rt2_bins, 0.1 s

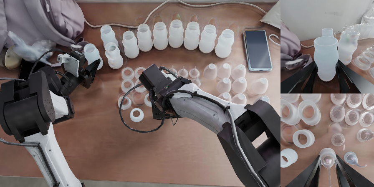R 318 19 26, 25 4 -97, 14 -99 0, 37. L 482 285 51, 86 -48 -16, -49 -87 -1, 45. Camera 3 9 839, 41 12 -91, 7 -99 -10

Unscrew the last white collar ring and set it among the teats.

0 128 128 128 128 128 128 121 128 128 129 128 127 128 88
